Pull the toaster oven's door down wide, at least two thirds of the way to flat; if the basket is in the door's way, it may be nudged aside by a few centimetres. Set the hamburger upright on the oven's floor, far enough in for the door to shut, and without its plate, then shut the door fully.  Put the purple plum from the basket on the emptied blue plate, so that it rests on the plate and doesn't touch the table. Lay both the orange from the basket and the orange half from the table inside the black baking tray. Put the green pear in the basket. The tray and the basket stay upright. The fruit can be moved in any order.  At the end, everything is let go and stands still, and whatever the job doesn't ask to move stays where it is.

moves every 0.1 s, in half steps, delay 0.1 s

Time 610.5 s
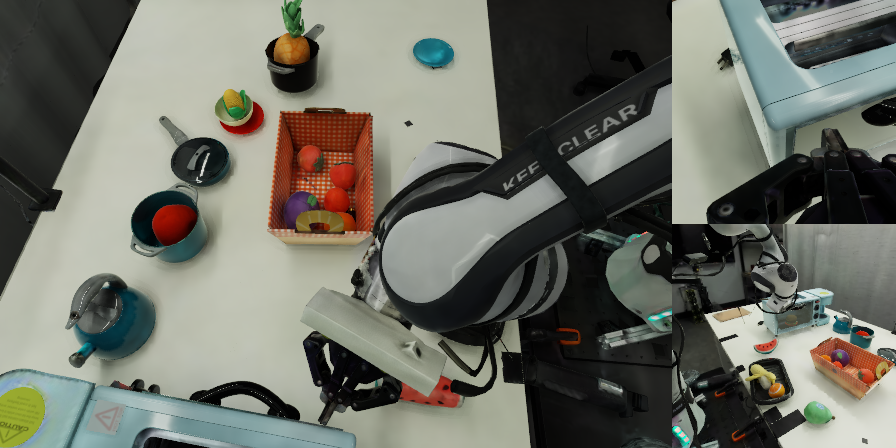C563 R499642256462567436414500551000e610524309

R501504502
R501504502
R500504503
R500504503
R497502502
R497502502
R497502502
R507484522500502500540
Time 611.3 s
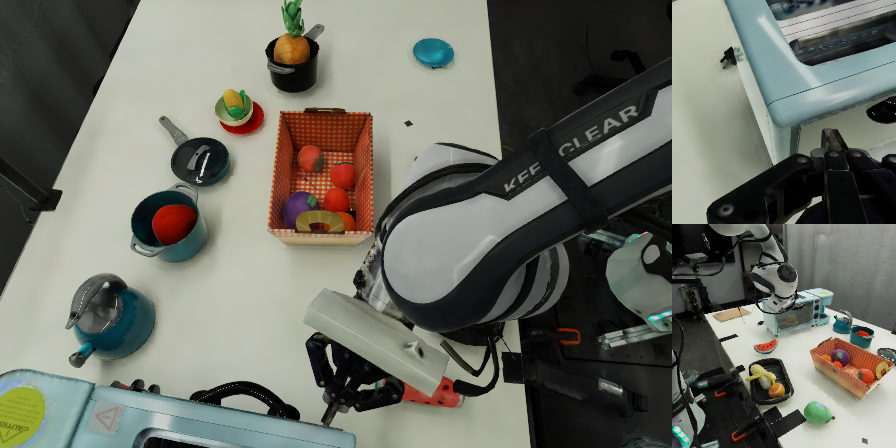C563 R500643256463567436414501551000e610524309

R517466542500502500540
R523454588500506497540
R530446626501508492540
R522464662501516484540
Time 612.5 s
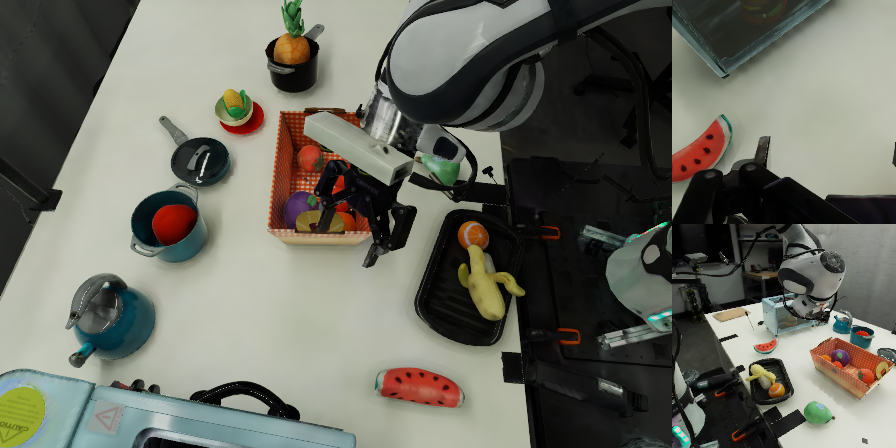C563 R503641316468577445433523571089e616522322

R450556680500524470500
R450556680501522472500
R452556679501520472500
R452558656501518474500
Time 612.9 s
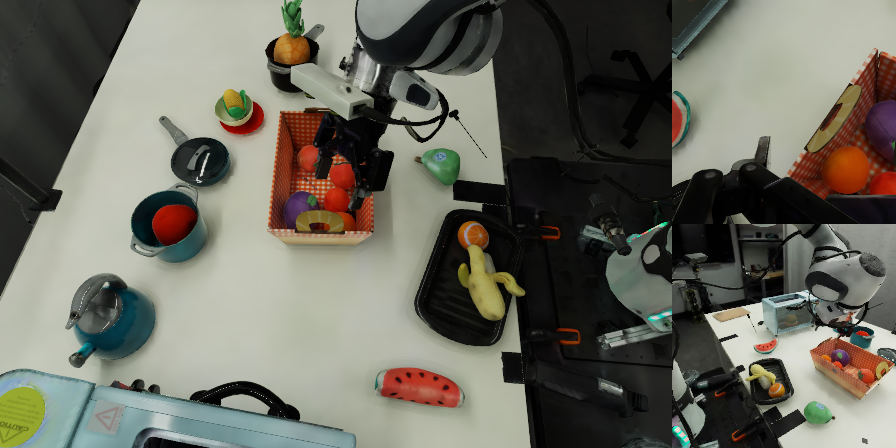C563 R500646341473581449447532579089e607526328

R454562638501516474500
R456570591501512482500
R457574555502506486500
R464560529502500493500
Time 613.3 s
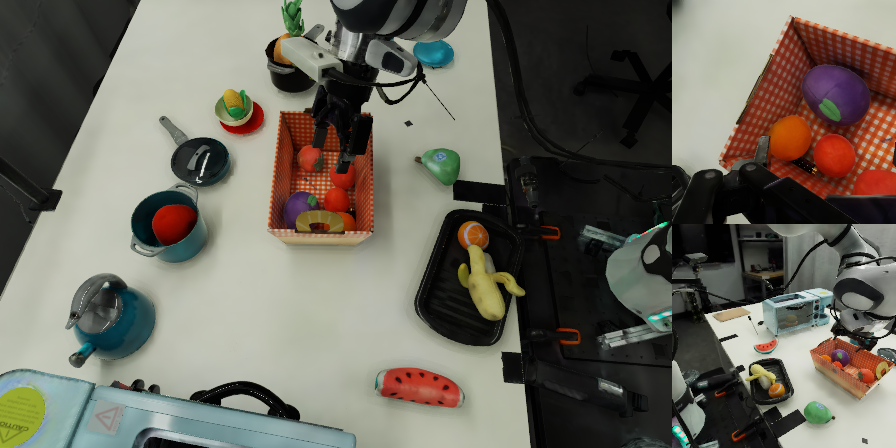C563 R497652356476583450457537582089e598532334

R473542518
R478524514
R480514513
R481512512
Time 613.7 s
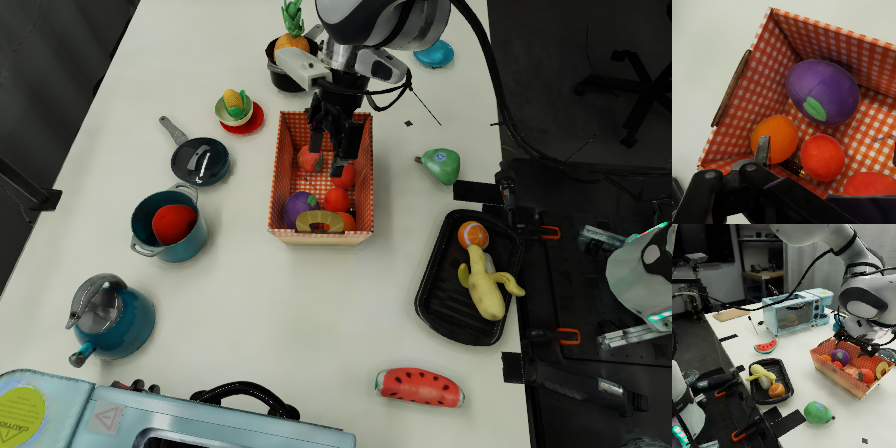C563 R496656357477584450458538582089e595535335

R484512512
R486514511
R489516508
R495514506
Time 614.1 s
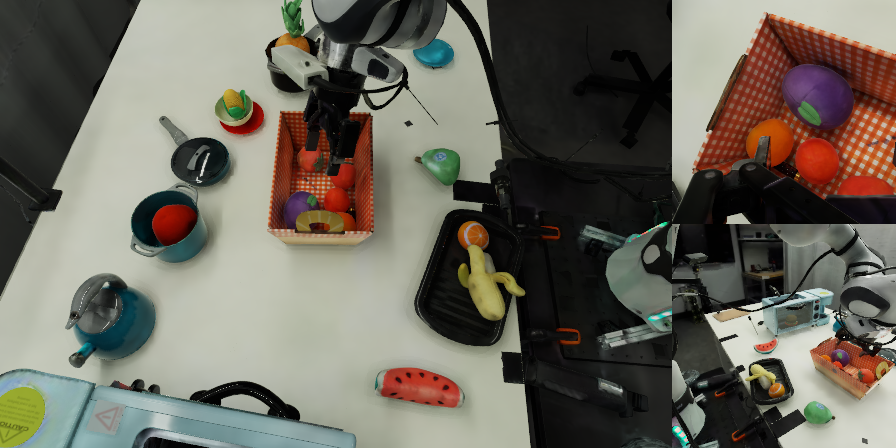C563 R494657358478584451457537582089e594536335

R498508504
hold
R503494500
R503492500
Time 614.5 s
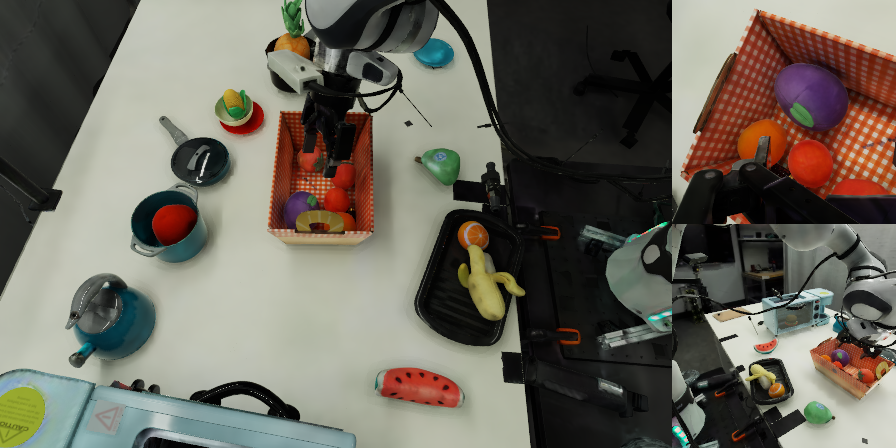C563 R493658358478584451457537582089e592538336

R504492499
R504494499
R504494499
R506494498
R506494498
R505494496
R505494496
R505496496
R505496496
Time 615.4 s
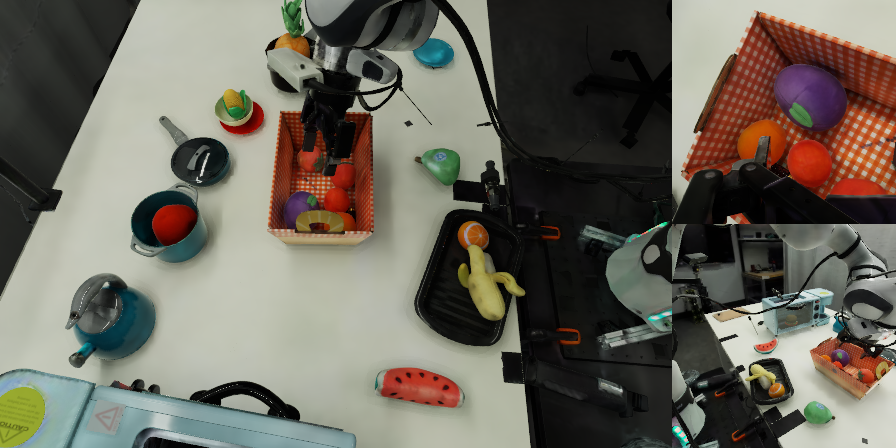C563 R493658359478584451457537582089e592537336

R506500498
R506502498
R506502498
hold
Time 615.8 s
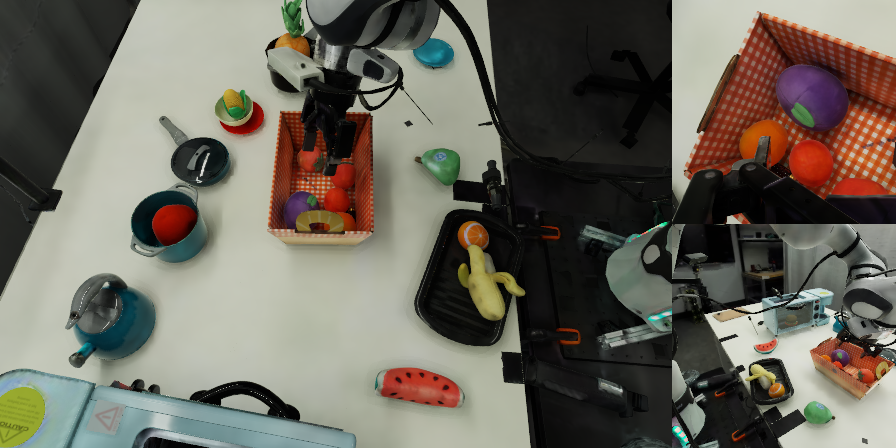C563 R494657358478584451457537582089e593537336

hold
hold
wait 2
R490516487503510500500
R484530472503520500500
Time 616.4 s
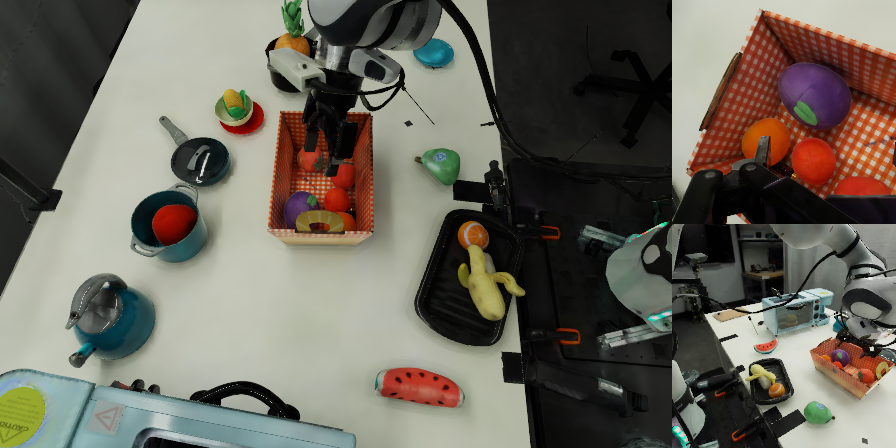C563 R494658358478584451457537582089e593537335

R476548455503528500500
R468558441501532502500
R465564441498524501500
R463570448497518502500
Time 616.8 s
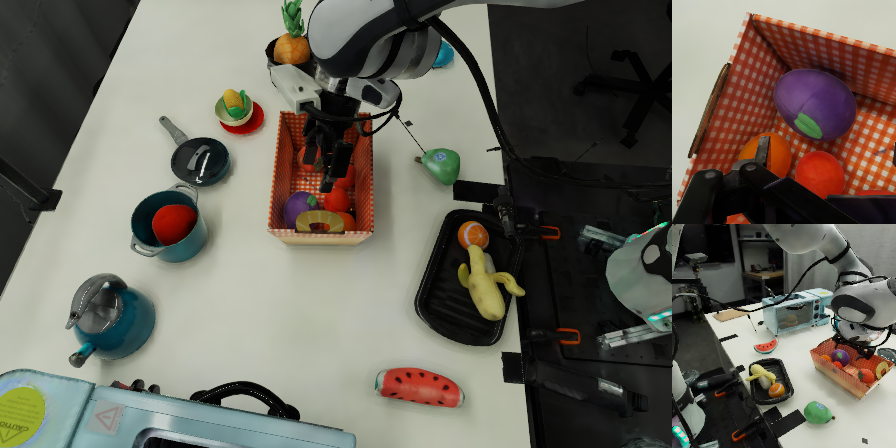C563 R492665352474586457466534588089e591537332

R461574459494512502500
R459580469494510502500
R460574477494508502500
R458564484495506504500
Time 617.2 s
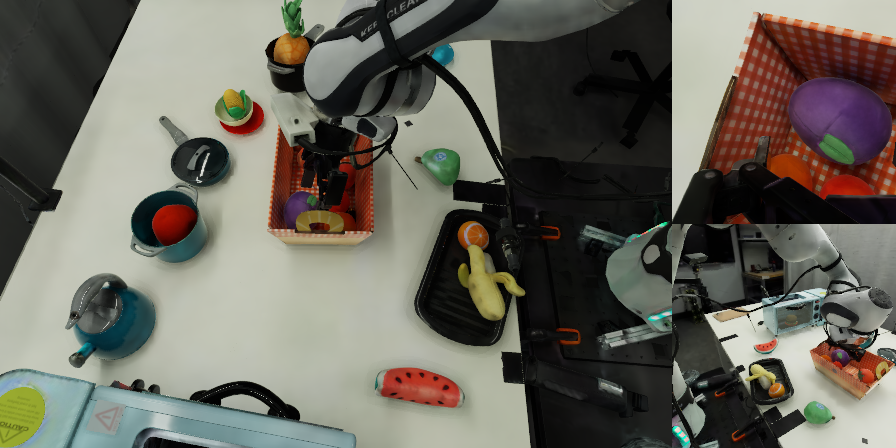C563 R491673345474586457469535589089e588539331

R457546493496506505500
R459530496496504505500
R463522498495504506500
R465518496495504506500
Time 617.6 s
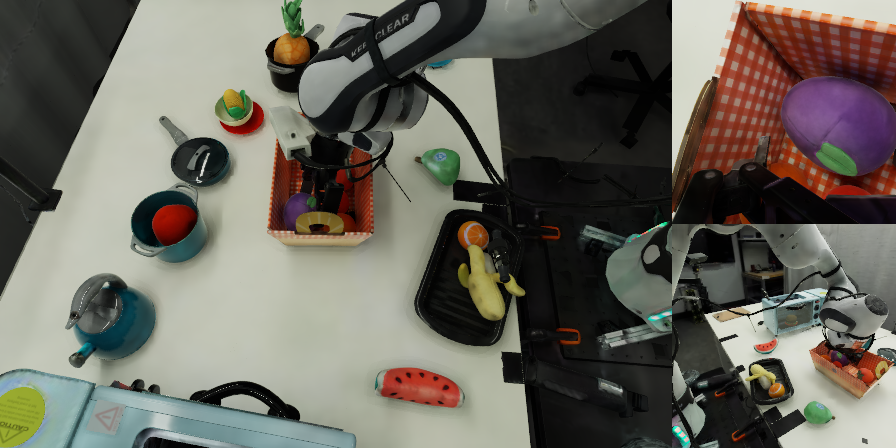C563 R490676345474587458470534589089e586542331

R466518498495504506500
R468518497495504506500
R472520499496502505500
R481518502
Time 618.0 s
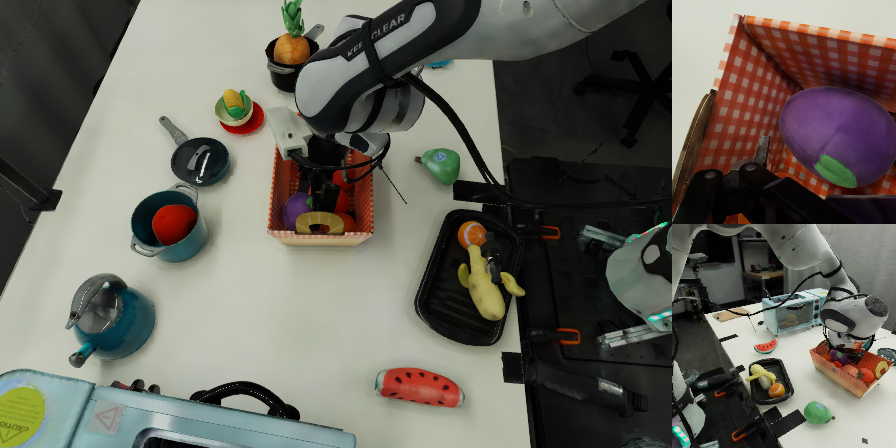C563 R487677344472586457471535589089e585543331

R488512504
R496502505
R501494504
R502490503
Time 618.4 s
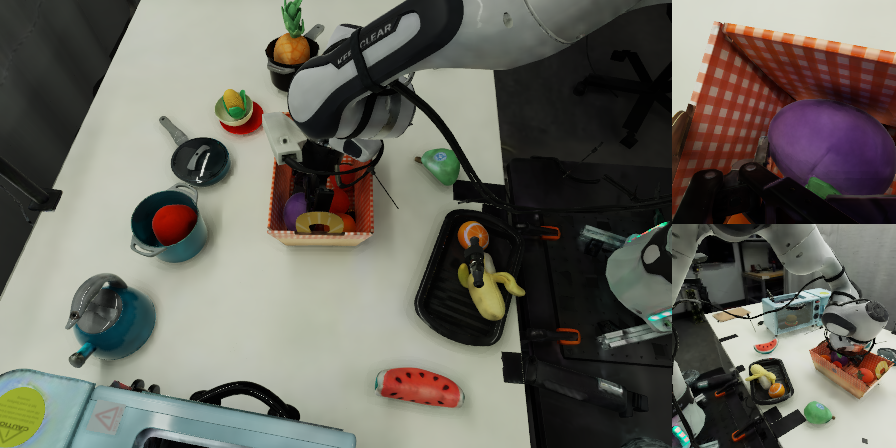C563 R485680344471585456470535589089e583546332

R504490499
R505490496
R506492495
R506492495
R505492496
R506492498
R506492498
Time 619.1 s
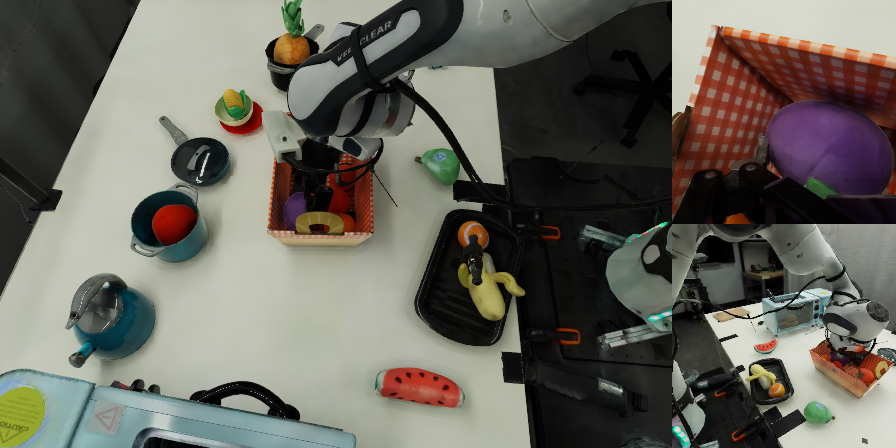C563 R485679345471585456470535589089e583546332

R508494497
R510498497
R510500497
R508502497
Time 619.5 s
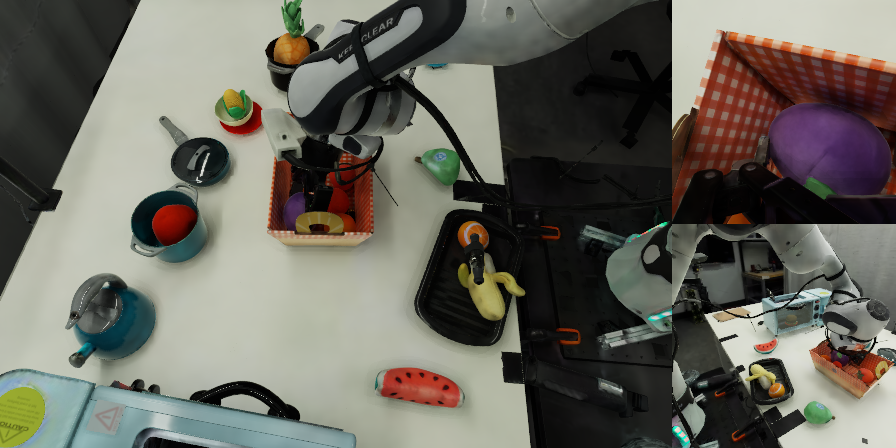C563 R485678345470585456470535589089e583545332

R506502498
hold
hold
hold
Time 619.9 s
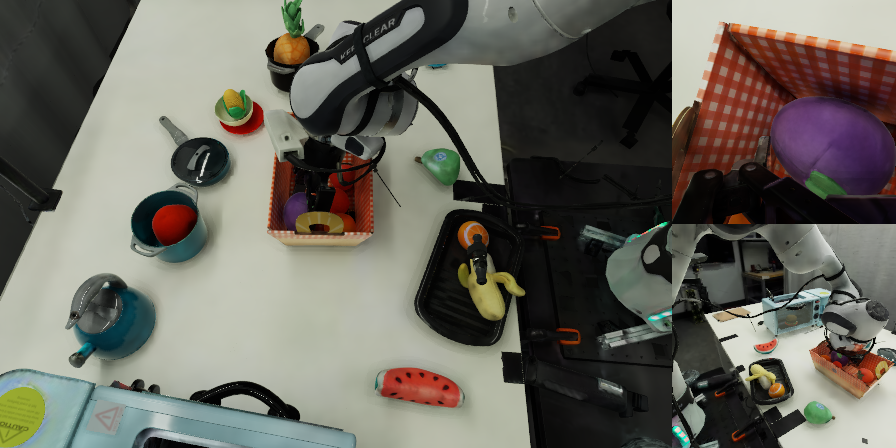C563 R486678344471585456470536589089e583545332

hold
R498498501500500500460
R498500501500500500460
R498500501500500500460
R500502500500500500460
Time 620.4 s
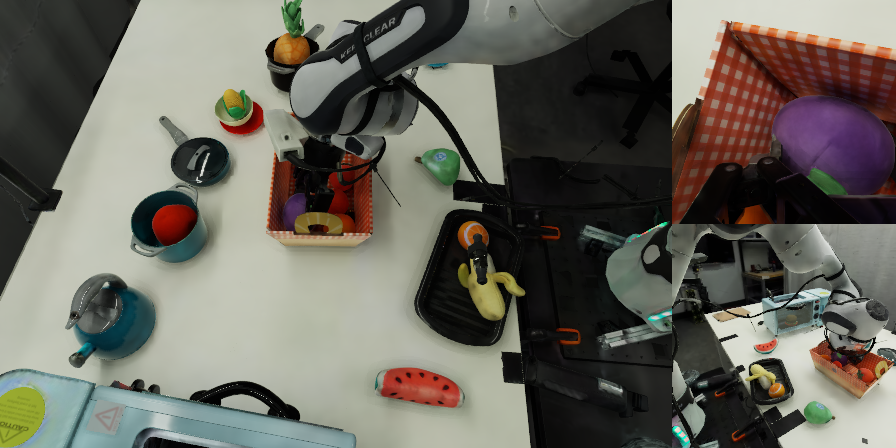C563 R486678344471585456470536589072e584545332

R501504502500500500460
R501504502500500500460
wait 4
R508476507
R517448512
R534398522
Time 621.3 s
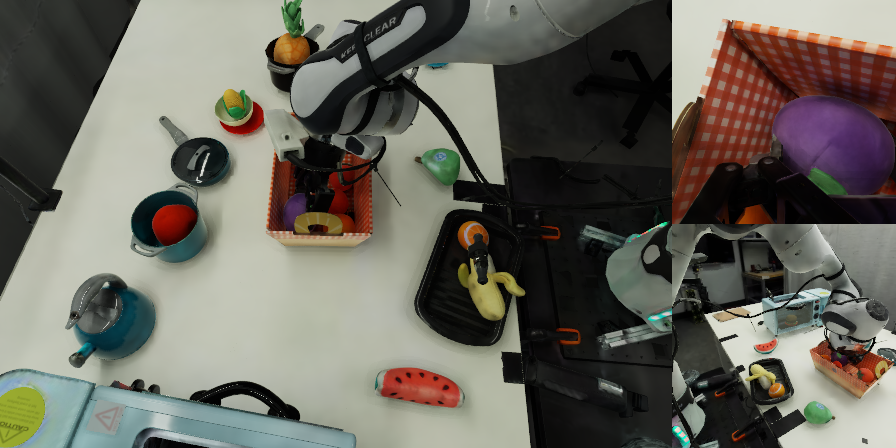C563 R486677345471585456470536589072e585543332

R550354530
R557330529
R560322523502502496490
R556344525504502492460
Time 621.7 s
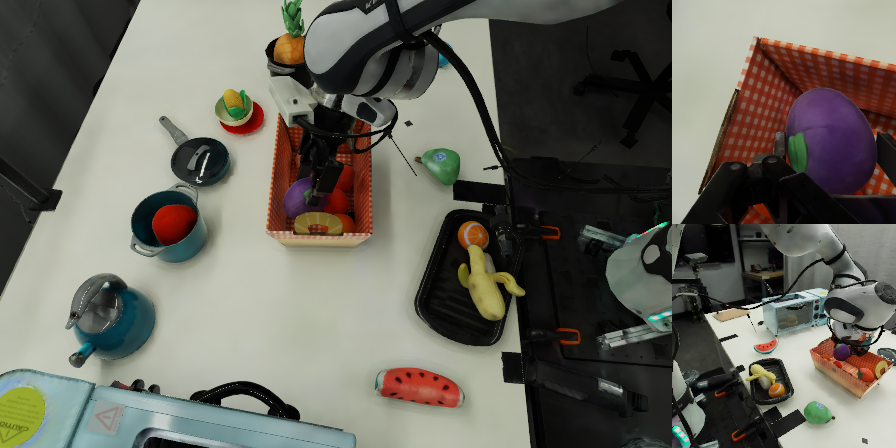C563 R490657350469584455469535588060e595535331

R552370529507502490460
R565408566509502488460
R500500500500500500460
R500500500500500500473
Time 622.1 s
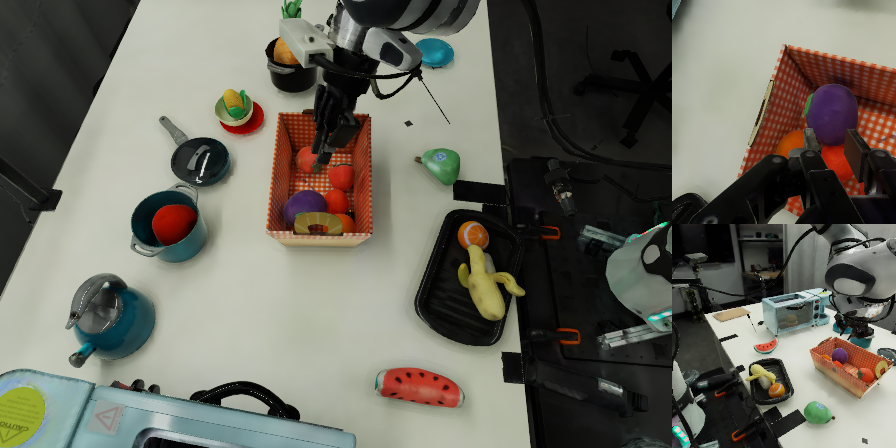C563 R496639355470585456469534589012e605527329

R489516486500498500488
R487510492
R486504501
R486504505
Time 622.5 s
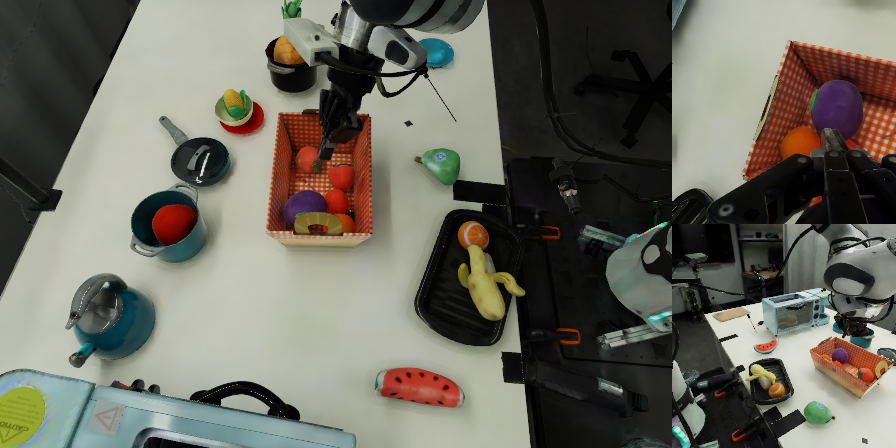C563 R497641352470584455468536588000e606526329

R486504505
R483530510502506499540
R479556518502510496540
R472588519501516494540
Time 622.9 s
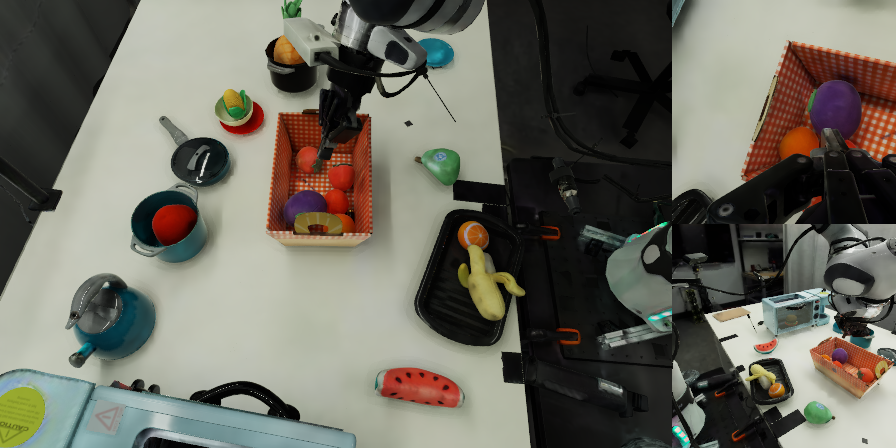C563 R496642353470585456469535588013e605527330

R468610517498520491540
R466606508498516494540
R463590500499510496540
R464554499499504498536
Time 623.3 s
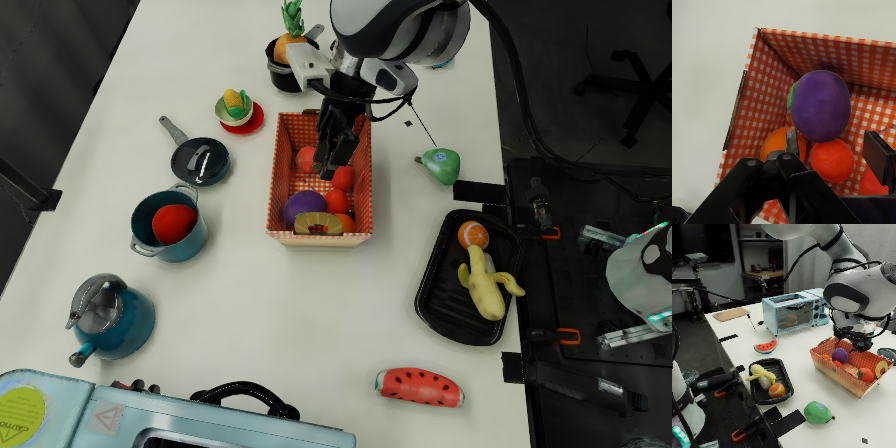C563 R495657354470586458477537590066e599531331

R468524501498502501523
R474504505500502503510
R478496507
R481496504
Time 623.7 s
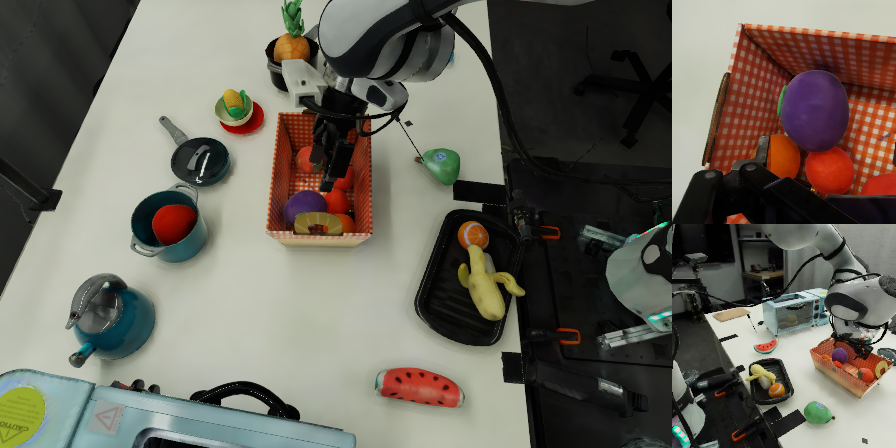C563 R493660354471586458478537590089e595534332

R484498505
R485500504
R490504503
R494506502
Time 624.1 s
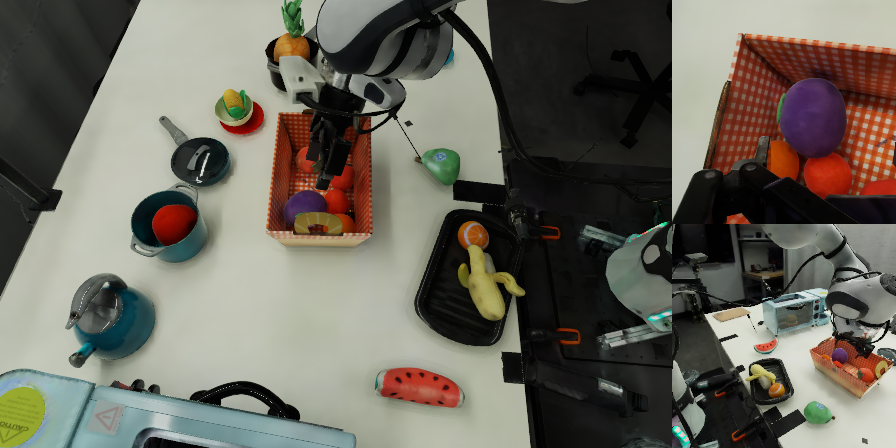C563 R492659354469585458478537590089e595534332

R496506501
R498506501
hold
hold
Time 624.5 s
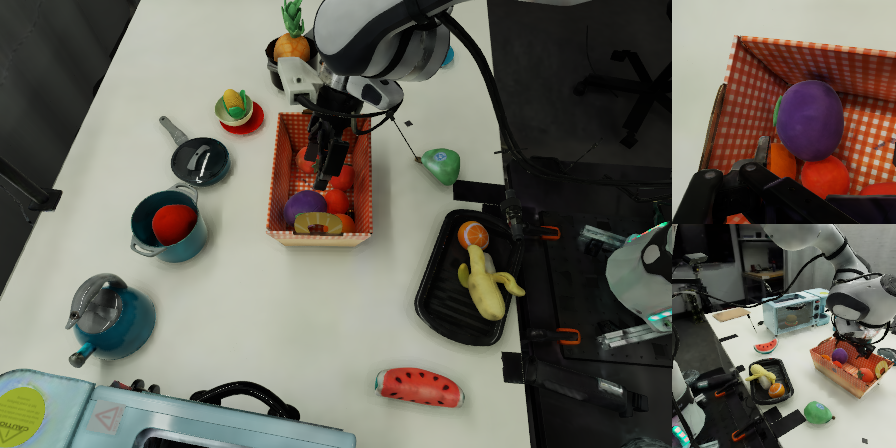C563 R491660354469585458478537590089e594535332

hold
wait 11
R499514486
R497532472498498501500
R491556462
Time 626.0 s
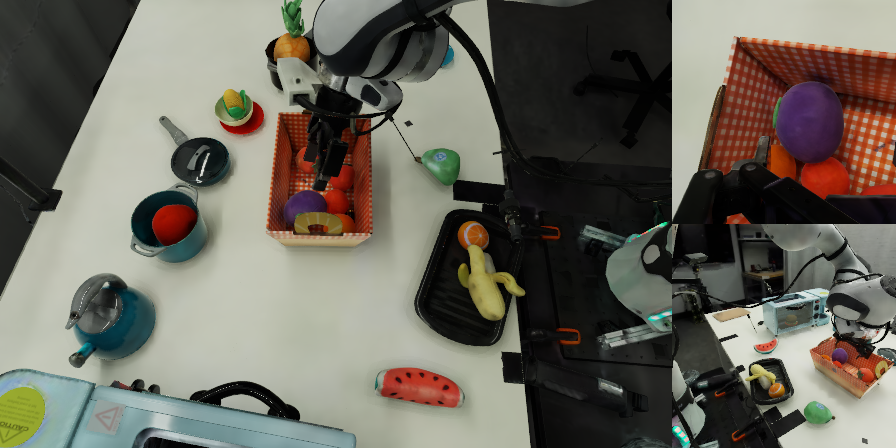C563 R490660353469585457478537590089e593536332

R490576457
R486586461
R484588465
R481572474
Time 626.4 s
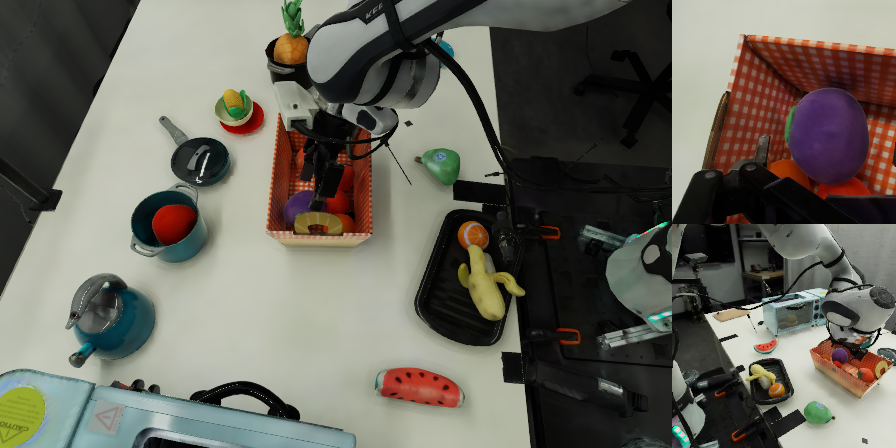C563 R489670347469584457477538590089e590539332

R478556481
R480534490
R485520496
R487510500
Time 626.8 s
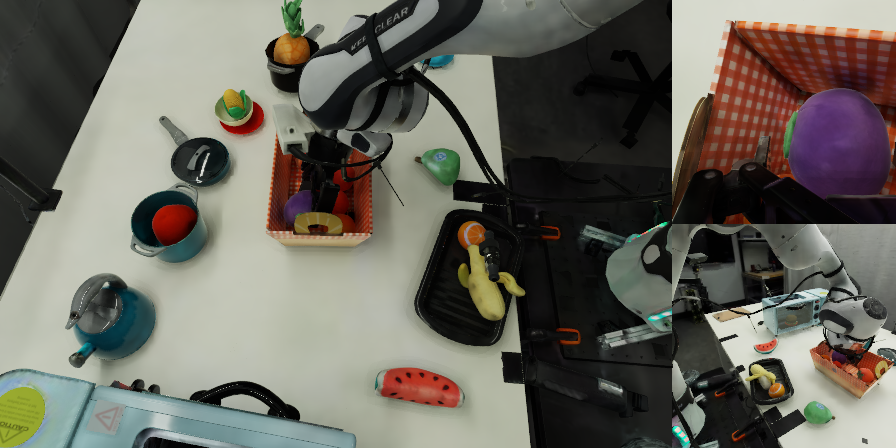C563 R488676344469585456477538590089e586542332

R490508500
R492508499
R494510499
R494510499
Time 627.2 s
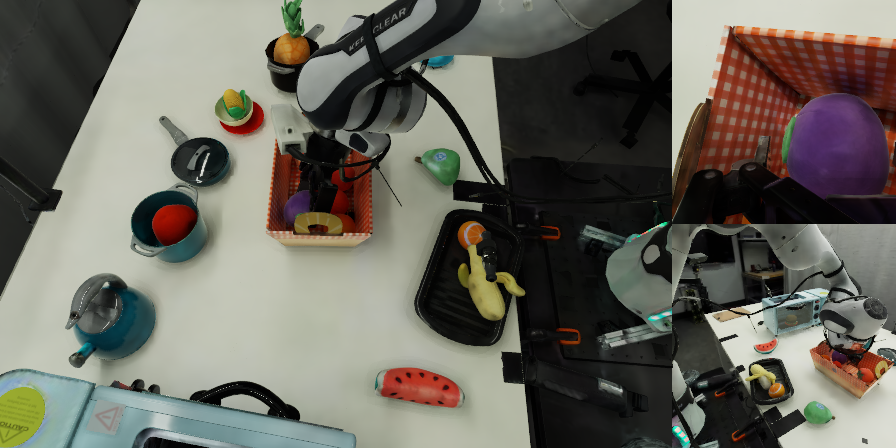C563 R487676344469584457477538590089e585542332

R496510501
R497506502
R500504503
hold
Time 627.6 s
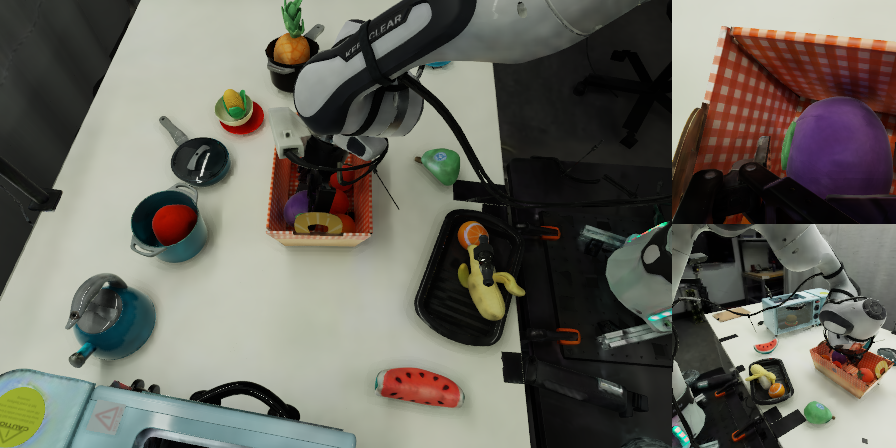C563 R486677344469585457477537590089e585543332

hold
R501496502
R502496499
R502496499
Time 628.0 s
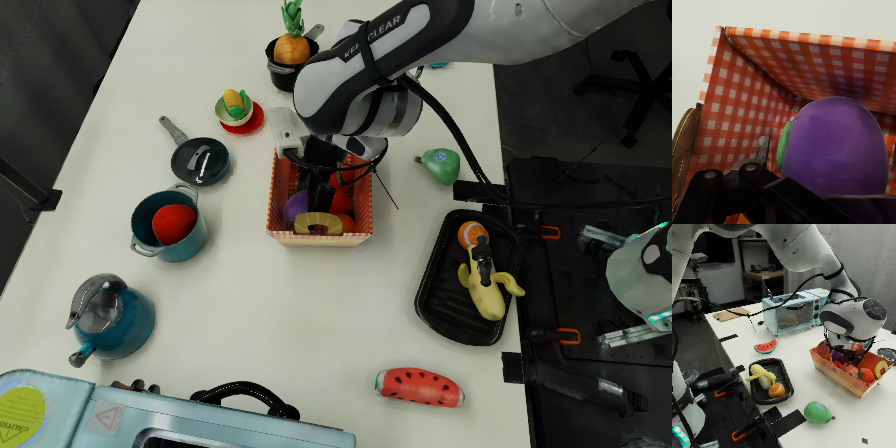C563 R486677344469585457477537590089e584543331

R503498498
R503498498
R503498498
R503498498
R503498498
R503498498
R503498498
R503498498
R503498498
R503498498
R503498498497500500460
R503498498497500500460
R502498499497500500460
R503498500500500500460
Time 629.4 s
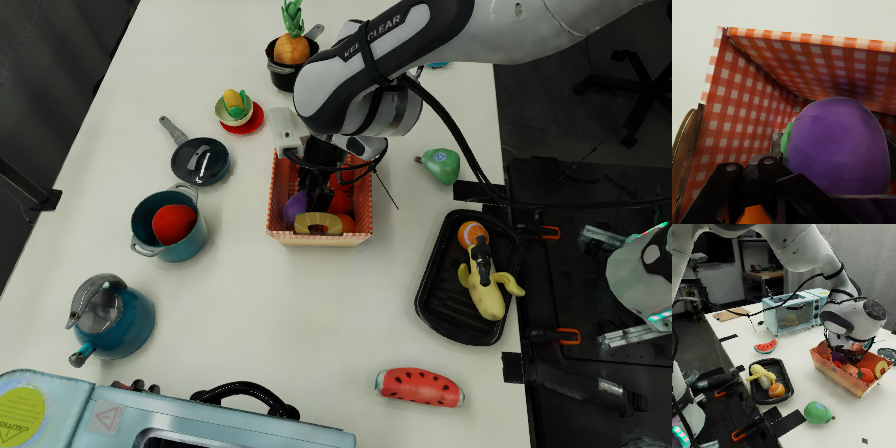C563 R486677344469585457477537590059e584543331

R501498502500500500460
R501498502500500500460
R501498502500500500460
hold
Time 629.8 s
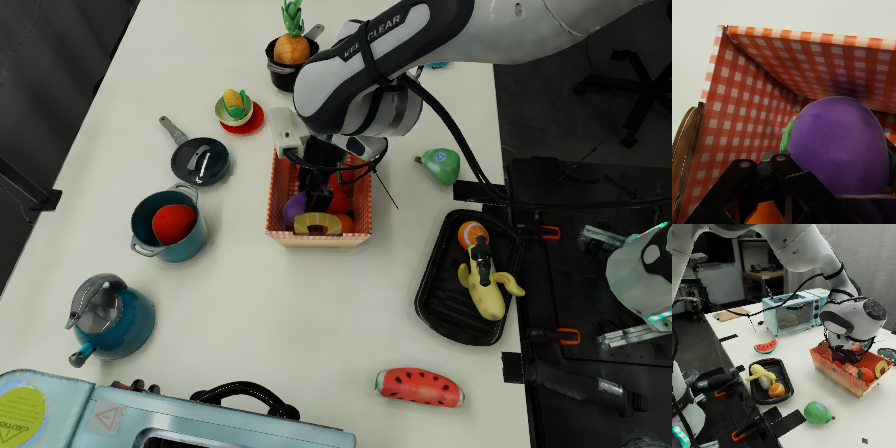C563 R486677344469585457477538590059e585542331

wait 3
R506470505
R510444507
R520396513
R531358514
R546348525502504496490
R555354533504508495490
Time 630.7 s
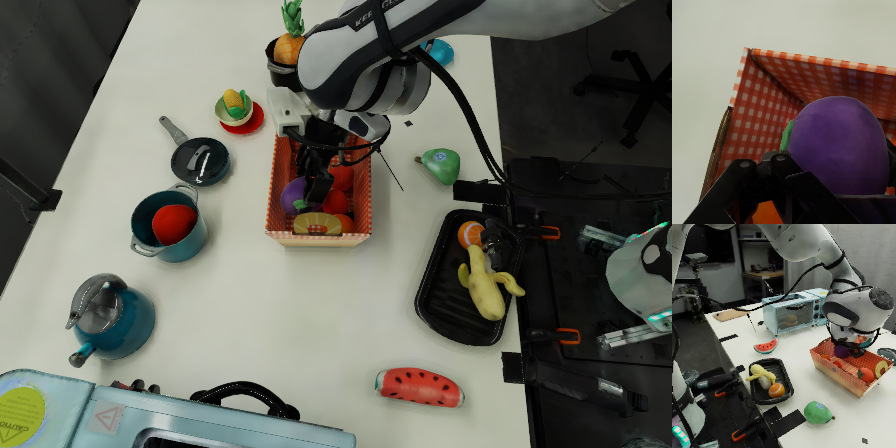C563 R486662347467583456476538589059e592537331

R569390555508520494490
R577428575514532495490
R588460604516540495490
R595476626519546496490
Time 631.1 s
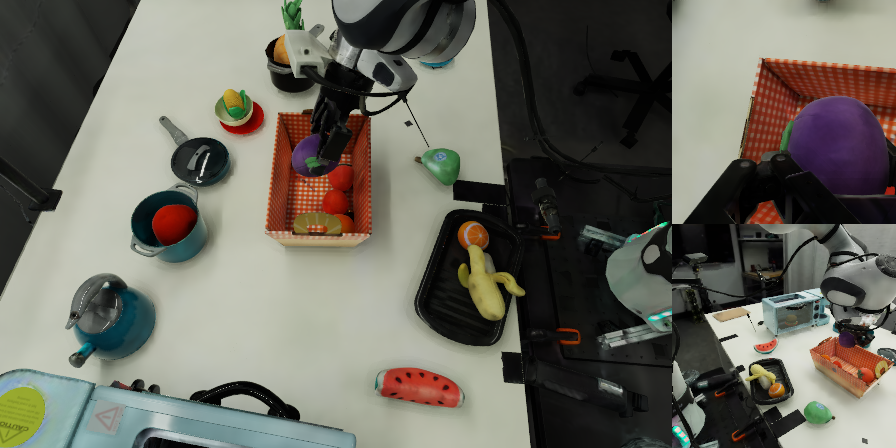C563 R494646358461584463486534593059e604528329

R600484640518544497490
R600486645518542497490
R598488647516542498490
R594490645516540498490
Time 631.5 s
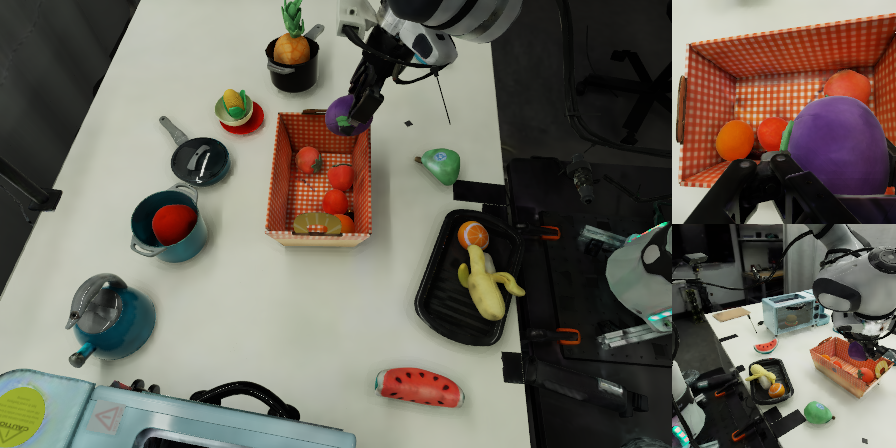C563 R509645380454586479506527596059e613524330

R591490644516542501490
R588492644516544501490
R586490643517544502490
R583490643516546505490
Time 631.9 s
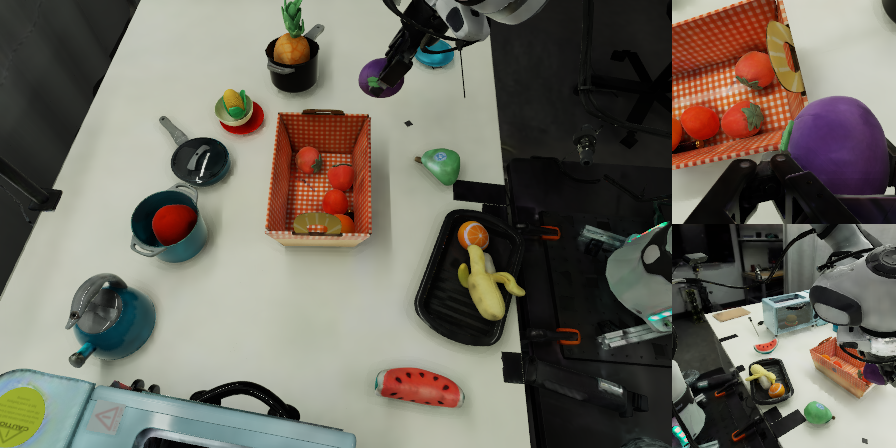C563 R523645403452587496526519595059e617523333

R580488643516546505490
R580490645516544505490
R579496648518542504490
R580504653518540504490
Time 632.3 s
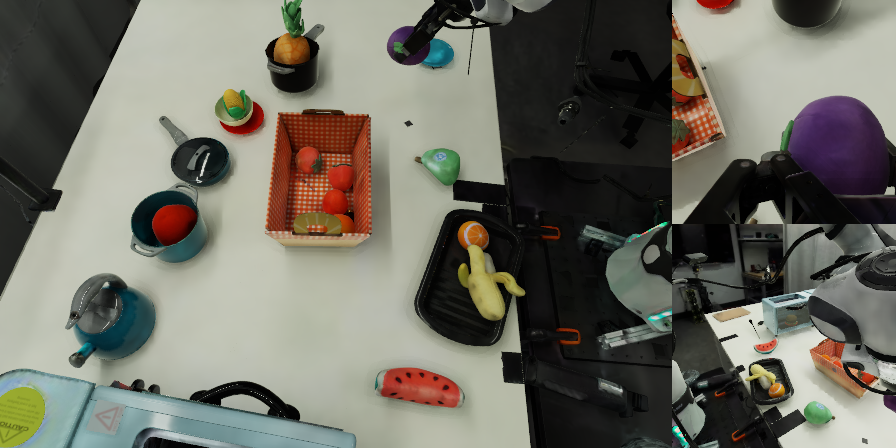C563 R537643424450586513547514587059e618523335

R578522657520540503490
R573538663520542500490
R564560665520544500490
R558580664520546497490
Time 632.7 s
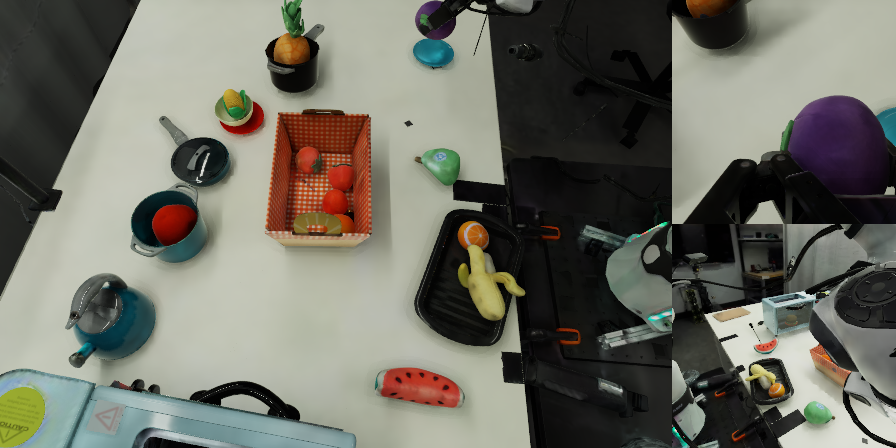C563 R551645443451582530564510576059e616525341

R544594645520544497490
R532604626518540497490
R515602596514530495490
R505594574511520494490
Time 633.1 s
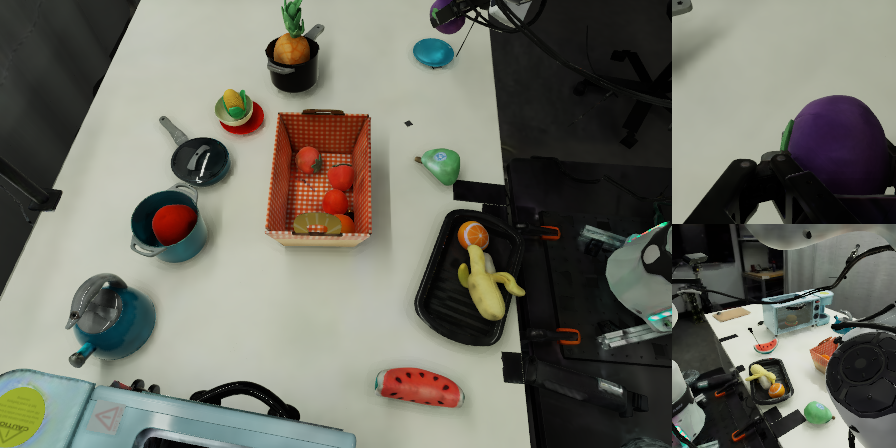C563 R560657459458578546578506562059e607533350

R497586555508512494490
R494578542506506495490
R494574535505504494490
R494574532505502496490
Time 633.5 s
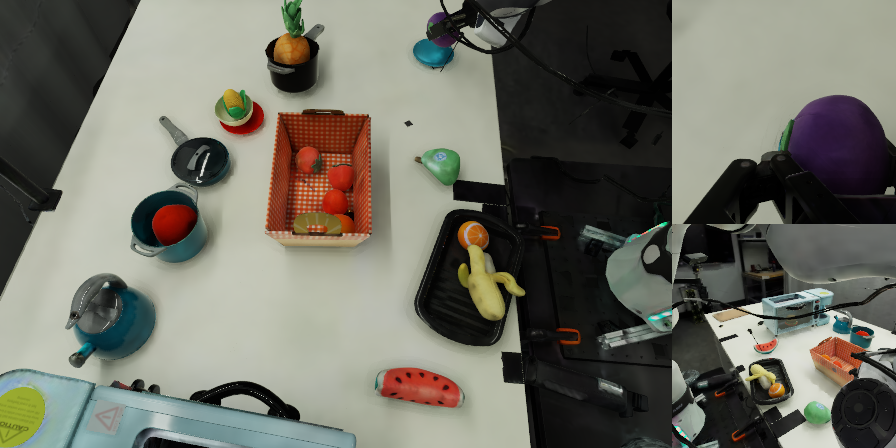C563 R560669462461578549581505558059e599542356

R494566529
R493558528
R494540525504500495490
R491524522504500495490
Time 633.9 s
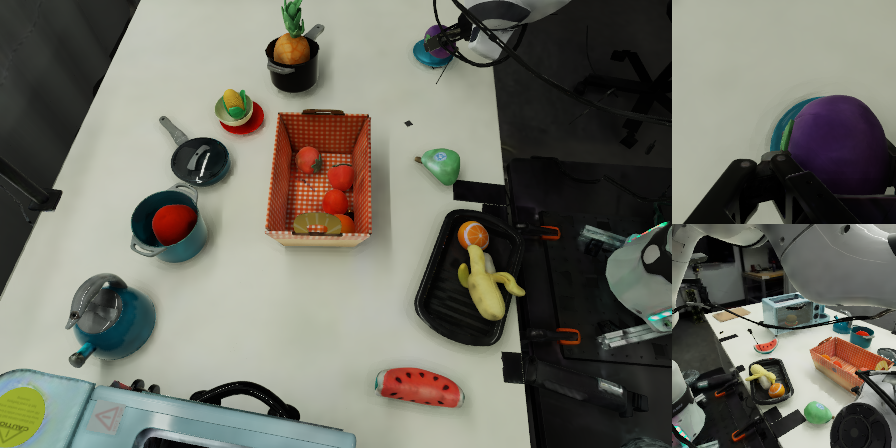C563 R561677463461578549582505558059e596546358

R490512520
R490508517
R492506516
R492508516
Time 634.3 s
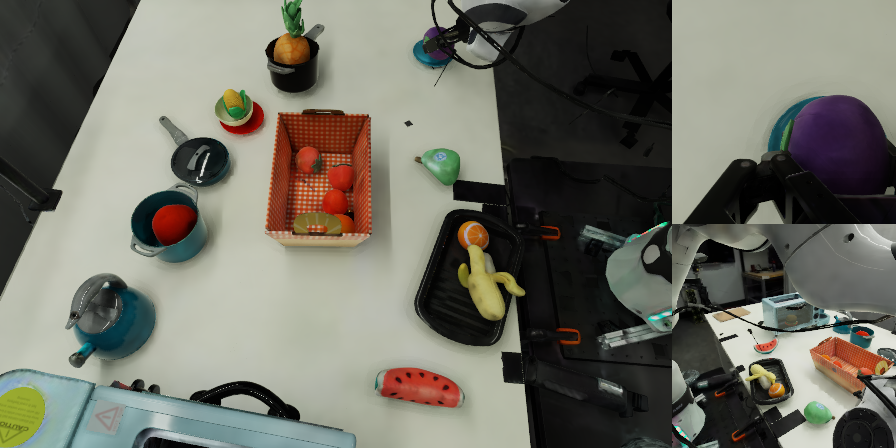C563 R560677464461578549581504558059e595548359

R495510514
R497510510
R499510506
R501506502
